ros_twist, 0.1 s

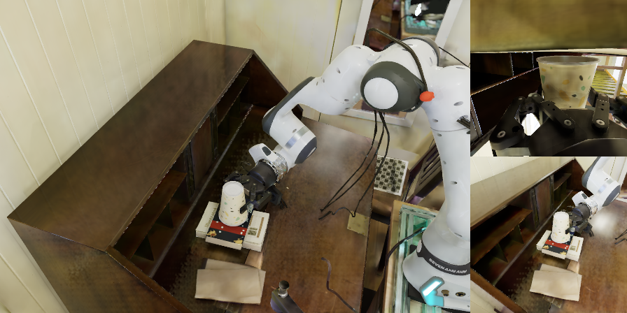R 569 73 112, 35 94 -2, -94 35 1, 76. Camera 315 693 901, 27 -69 -67, -93 -37 0

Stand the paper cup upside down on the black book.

twist: {linear: {x: 0.000, y: 0.000, z: 0.000}, angular: {x: 0.00, y: 0.00, z: 0.00}}
gripper: {position: 0.088}
